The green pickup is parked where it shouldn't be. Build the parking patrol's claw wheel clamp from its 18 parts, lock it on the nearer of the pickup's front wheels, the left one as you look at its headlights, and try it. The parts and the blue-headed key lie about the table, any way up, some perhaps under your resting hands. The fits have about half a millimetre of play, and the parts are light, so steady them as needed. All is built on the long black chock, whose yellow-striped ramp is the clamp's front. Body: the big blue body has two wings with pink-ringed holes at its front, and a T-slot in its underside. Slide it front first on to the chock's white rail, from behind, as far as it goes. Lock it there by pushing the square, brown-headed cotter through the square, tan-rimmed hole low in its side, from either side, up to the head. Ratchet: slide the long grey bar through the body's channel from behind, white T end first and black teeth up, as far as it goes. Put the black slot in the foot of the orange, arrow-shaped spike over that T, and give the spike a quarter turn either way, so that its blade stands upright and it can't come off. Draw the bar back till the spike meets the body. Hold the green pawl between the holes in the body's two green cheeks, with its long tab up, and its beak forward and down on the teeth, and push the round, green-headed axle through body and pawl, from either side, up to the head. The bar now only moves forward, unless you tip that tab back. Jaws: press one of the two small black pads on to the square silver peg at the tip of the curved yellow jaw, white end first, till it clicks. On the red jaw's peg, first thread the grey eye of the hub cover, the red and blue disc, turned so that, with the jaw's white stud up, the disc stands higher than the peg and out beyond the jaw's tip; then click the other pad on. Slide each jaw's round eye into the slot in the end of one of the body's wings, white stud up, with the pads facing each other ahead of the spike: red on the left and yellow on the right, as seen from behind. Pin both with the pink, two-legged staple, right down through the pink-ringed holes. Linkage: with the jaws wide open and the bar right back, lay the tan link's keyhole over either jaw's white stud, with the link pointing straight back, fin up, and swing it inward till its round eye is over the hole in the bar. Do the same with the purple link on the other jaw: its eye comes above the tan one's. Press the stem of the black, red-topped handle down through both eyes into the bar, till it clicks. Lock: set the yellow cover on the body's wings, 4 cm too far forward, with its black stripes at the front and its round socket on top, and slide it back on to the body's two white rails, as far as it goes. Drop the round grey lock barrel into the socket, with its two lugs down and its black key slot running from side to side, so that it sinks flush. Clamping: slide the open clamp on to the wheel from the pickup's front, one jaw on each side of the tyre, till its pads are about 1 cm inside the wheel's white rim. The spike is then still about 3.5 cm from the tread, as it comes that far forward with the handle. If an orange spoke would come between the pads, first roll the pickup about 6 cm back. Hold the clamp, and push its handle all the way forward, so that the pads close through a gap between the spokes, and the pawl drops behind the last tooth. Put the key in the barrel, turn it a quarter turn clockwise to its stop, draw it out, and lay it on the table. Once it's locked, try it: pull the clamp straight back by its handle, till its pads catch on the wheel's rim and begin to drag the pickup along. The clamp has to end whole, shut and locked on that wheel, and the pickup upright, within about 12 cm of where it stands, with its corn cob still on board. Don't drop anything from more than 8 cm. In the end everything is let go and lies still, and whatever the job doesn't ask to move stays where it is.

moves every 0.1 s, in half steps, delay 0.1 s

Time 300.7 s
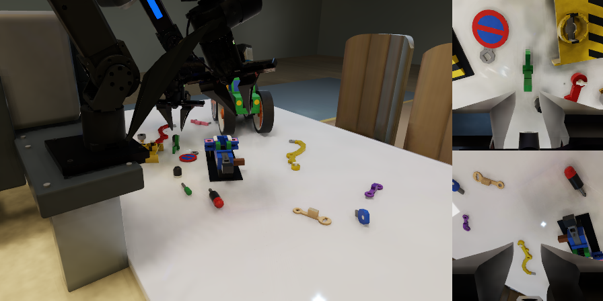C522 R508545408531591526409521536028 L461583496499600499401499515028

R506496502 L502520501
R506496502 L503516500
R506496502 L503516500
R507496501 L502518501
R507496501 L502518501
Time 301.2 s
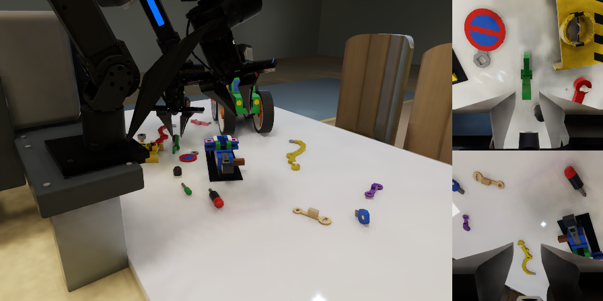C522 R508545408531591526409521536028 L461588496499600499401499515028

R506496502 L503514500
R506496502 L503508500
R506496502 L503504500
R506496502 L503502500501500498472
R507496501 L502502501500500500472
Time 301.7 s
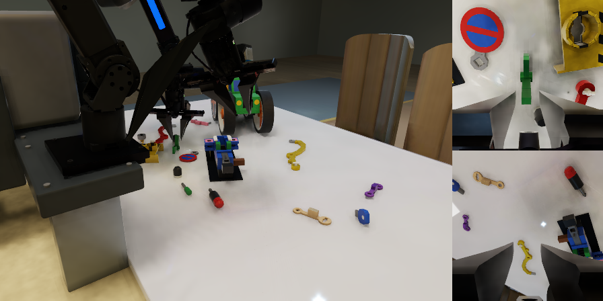C522 R508545408531591526409521536028 L461590496499600499401499515021

R507496501 L502502501500500500486
R506496502 L500502500500500500490
R506496502 L500502500500500500490
R506496502 L500502500500500500490
R506496502
R507496501
R507496501
R506496502
R506496502
R506496502
R506496502
R507496501
R507496501
R506496502
R506496502
R506496502
R506496502
R505492525504504511500 L504476495497502497490
R504490547508506525500 L506452492494504495490
R500488564511508534500 L519456477480510486490
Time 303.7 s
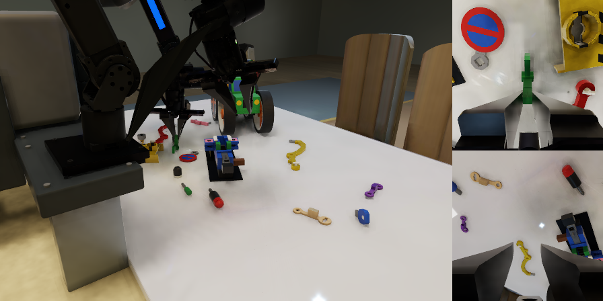C522 R509545411527593526409516538028 L461588496499600499401500516011

R493492566508510538500 L528476466469514480490
R488496565505512538500 L530492460465518477490
R486498566504512539500 L534492461466520472490
R486502566501512540500 L537488463468520469490
R484504564501514540500 L536484465470520468490
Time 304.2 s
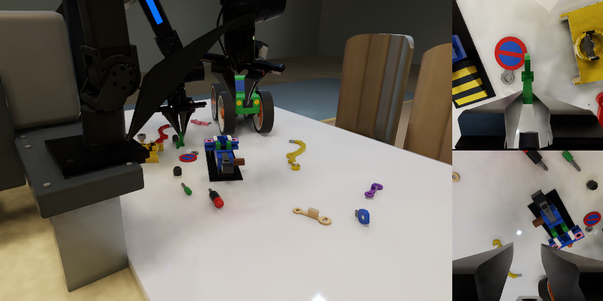C522 R507544426501596529411488545028 L466585489513596476405519524011

R480506563499514540500 L535478466471520466490
R478508562496514540500 L535474466471520466490
R475512560493514538500 L534470468472520465490
R473514558490514538500 L532466470472520462490
R472516557487516538500 L530462473473520460490
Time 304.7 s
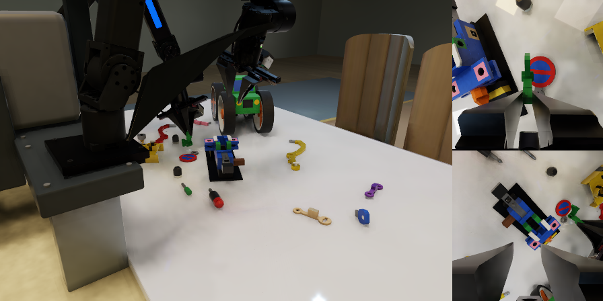C522 R504546441475593527424464554028 L473582482530584454416546529011

R469518555487516538500 L529458474474520459490
R466520552485516537500 L524454476477520458490
R464522551483514537500 L520452478477520458490
R462524547480514535500 L519450479478520457490
R459526544480516535500 L518448481477518456490
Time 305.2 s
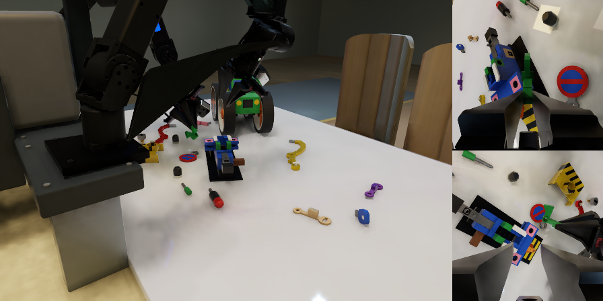C522 R497551455453585521443452567028 L477575477543564436436571528011

R459528541477516535500 L513460487484512469490
R457528540475514534500 L508474493491508482490
R471518520482510522500 L504482495498504490490
R472518513487506516500 L504484495498502493490
R474522513488506511500 L505484497498502493490
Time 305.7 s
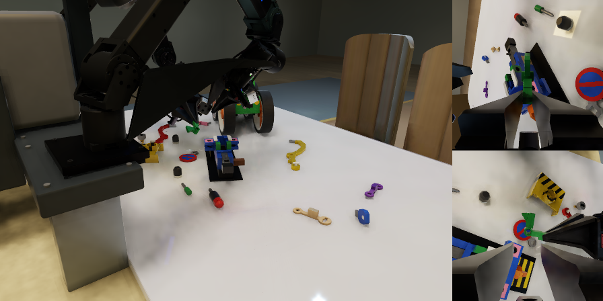C522 R489557464437576515461452578028 L478572476547553429448581526011

R470528512488504511500 L508482499498502493490
R473522511492504509500 L507482498498502493490
R487514507496502505500 L507482498498502493490
R490514502 L507482498498502493490
R489516501 L507482498498502493490
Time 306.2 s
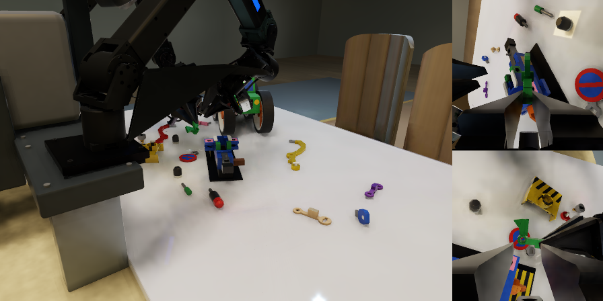C522 R484560466433573513466454582028 L478572476547553429448581526011

R486518501 L507482498498502493490
R486518501 L504486498497502495490
R487518500 L501492498
R487518500 L501496498
R488514498 L502496501
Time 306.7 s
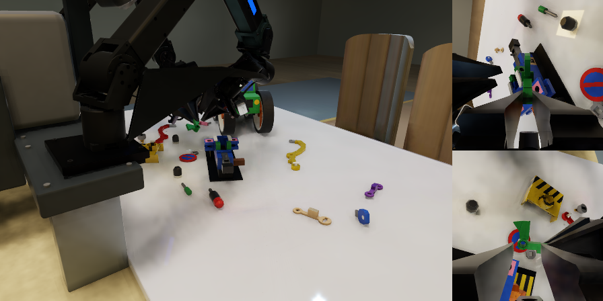C522 R482563467433573513466454582028 L479570475547551428450582526011

R491510498 L502496501
R496506499 L502496501
R497506497
R497506497
R497504497
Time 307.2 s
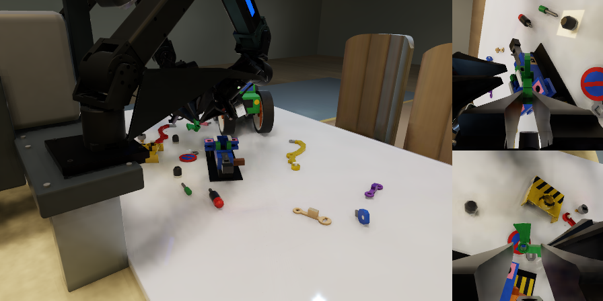C522 R481564467433573513466454582028 L479570475548551428450583526011

R497504497
R497506497
R497506497
R497504497
R497504497
R497506497
R497504497
R497504497
R489516501
R483524502500498503500
R483522502
R486518501
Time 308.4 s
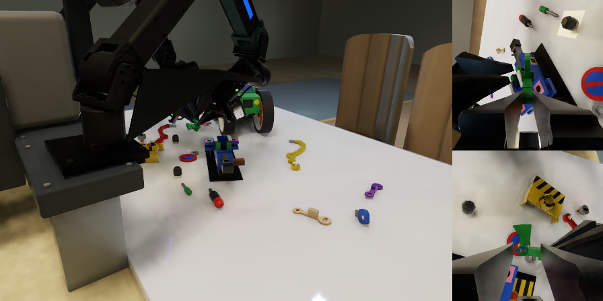C522 R480566468433573513465454582028 L479569475548551428450583526011

R486518501502498501500
R484520500
R490516500
R490514500
R488516498
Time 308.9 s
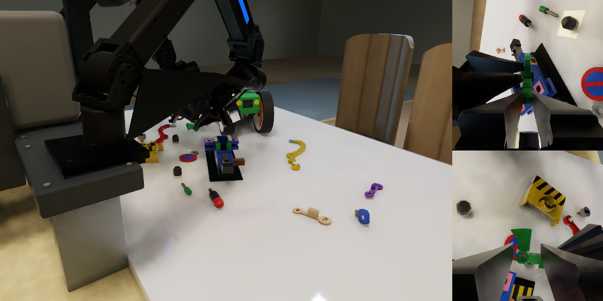C522 R478569468432572513465452580028 L479569475548551428450583526011

R486516499
R490512500
R494508498
R497506497497500503477
R497506497497500503477
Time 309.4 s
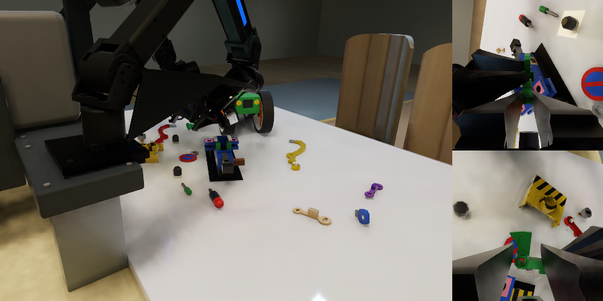C522 R476570468433573513465453581023 L479569476548551428450583526011

R494502501499500504488
R494502501500498503491
R493502499500498503491
R493502499500498503491
R494502501
R494502501
R494502501
R494502501
R494502501
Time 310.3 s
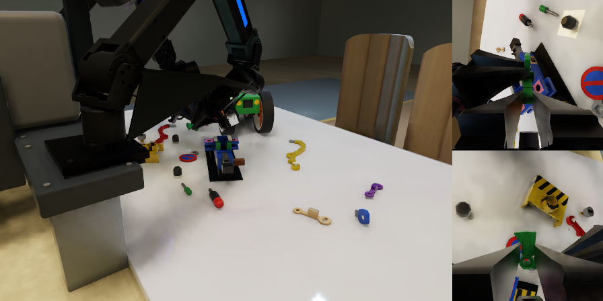C522 R476571468432573513465453581015 L479569476548551428450583525011

R494502501
R494500501
R496500499
R496500499
R496500499
R496500499
R494500501
R494500501
R494500501 L500498497498502499514
R496500499 L500498497498502499510
R496500499 L501500498500500500507
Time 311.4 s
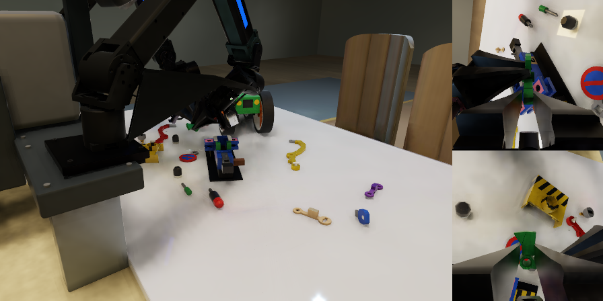C522 R476571468432572512465453581014 L479569475548551428451583526017

L499504504
L499504504
L499504504
L499504504
L499504504
L499504504
L499502504
L499502504
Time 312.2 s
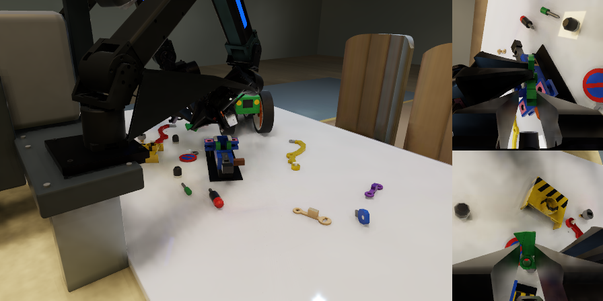C522 R476571468431572512465452581014 L479569475547550428451583525021

L499504504
L501502506
L499502504
L499502504
L499502504
L499502504
L501504506
L499504504
L493496515
L487490523
L484488526
L486492517
L488496511
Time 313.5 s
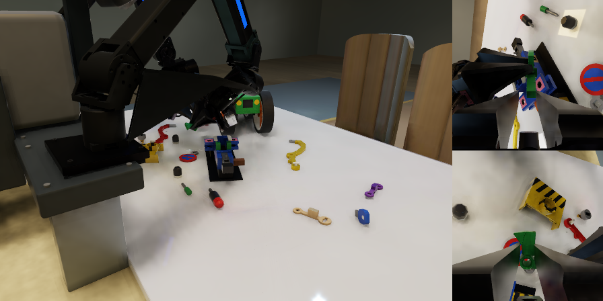C522 R475571468431571513466452581014 L478567478548550428451583526021

L488496511
L487494513
L486494514
L487494513
L490498510
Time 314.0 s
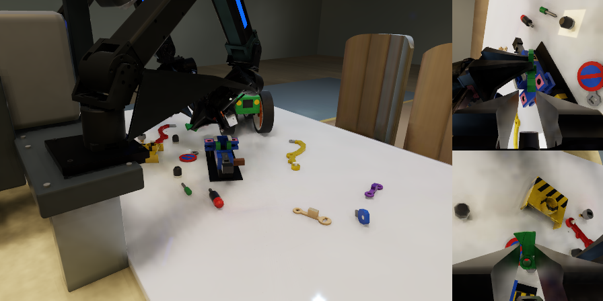C522 R476571468431572513465453581014 L476565481548550428451583526021

L493500505
L493502502
L493502502
L495502503
L496502502
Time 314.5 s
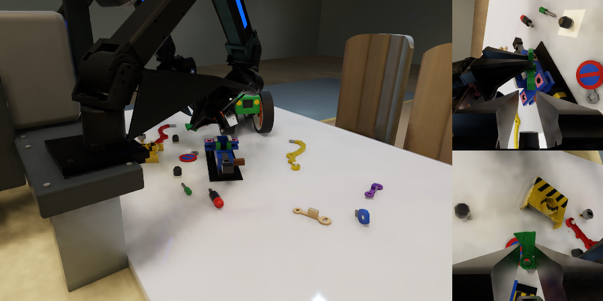C522 R476571468431572512465453581014 L475565481548550428451583526021

L496502502
L496502502
L496502502
L494502501
L496502502
L496502502
L496502502
L496502502
R505490507496514499490 L496502502
R510480510490528500490 L496504502
R515470517488538498490 L496504502
R518468519490540500490
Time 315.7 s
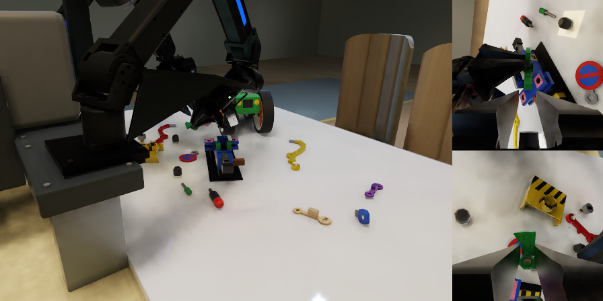C522 R476569468433573515473457586014 L475565481548550428451583526021

R515468520492540501490
R515468520492540504490
R515466520492540504490
R515466517493540505490
R515464517492540507490
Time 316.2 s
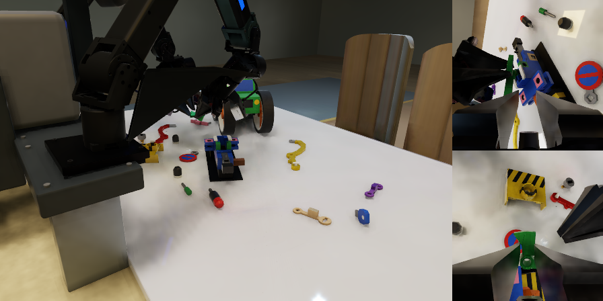C522 R479563470439574528502466594014 L475565482548550428451583526021

R515464517494540508490
R513464516495540509490
R513464516495540509490
R513462516496540512490
R511462514496540512490
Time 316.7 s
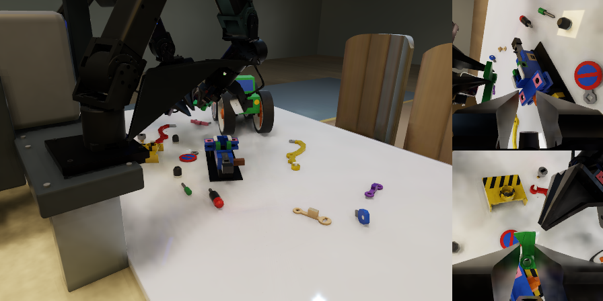C522 R481556472445574540532475591014 L475565482548551428451583526021

R513462513497540513490
R513460513497540513490
R510472510501524508490 L521482512504510498500
R507484511502510504490 L542466524505518497500
R502494507 L542448524503524493500
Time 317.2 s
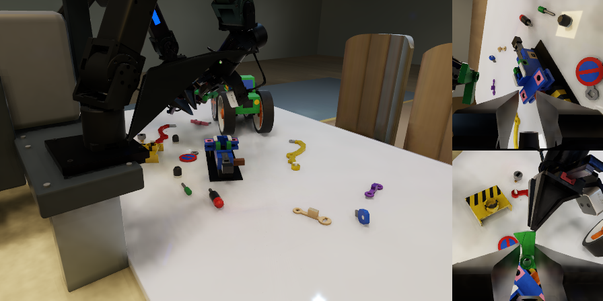C522 R483549473451572550556483581014 L478563484546552427452583529021

R502494507 L529442515502526494500
R502494507 L524438512499526494500
R503494505 L515456507498518496500
R502494507 L508462493497516497500
R502494507 L510462488497514497500
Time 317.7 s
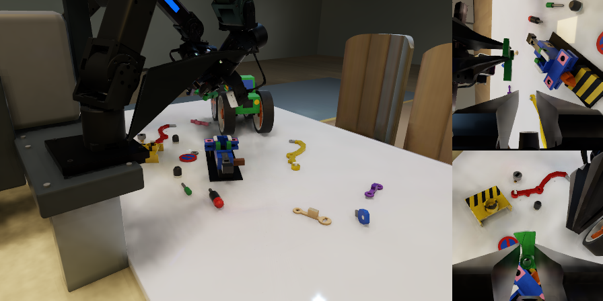C522 R483549473451571550557483580014 L486551488536551422463585539021

R502494507 L513458487499514494500
R502494507 L511468486498512496500
R502494507 L507488482497506497500
R503494505 L504502483
R502496504 L507504482
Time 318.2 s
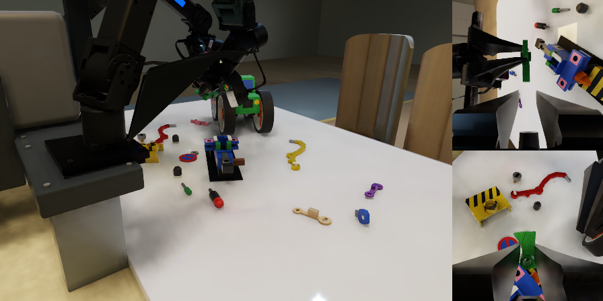C522 R483549473451571550557483580014 L488546486530550419469585542021

L510500485
L510498485
L511498486
L511496486
L509494489
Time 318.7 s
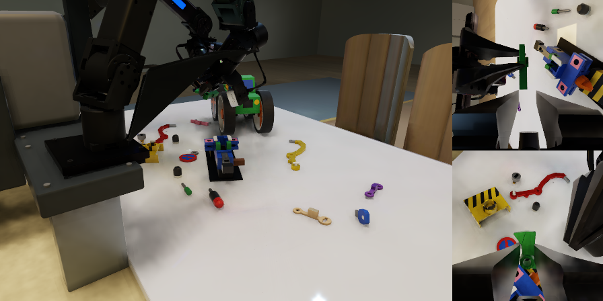C522 R483549474451571550557482580014 L489548483530551419469585542021

L507492495
L505490497
L505490497
L505490497
L505490497
L505490497
L504488498
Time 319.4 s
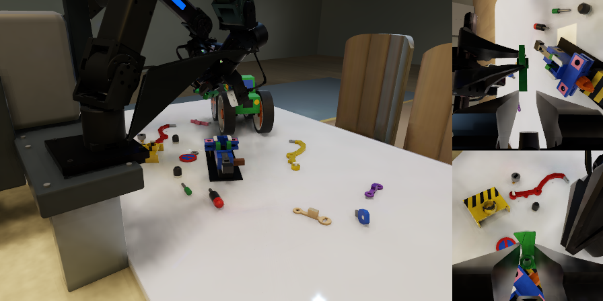C522 R483549474451571551557482580014 L490548482530550419469585542021

L504492498
L503494500
L503496500
L501496498
hold
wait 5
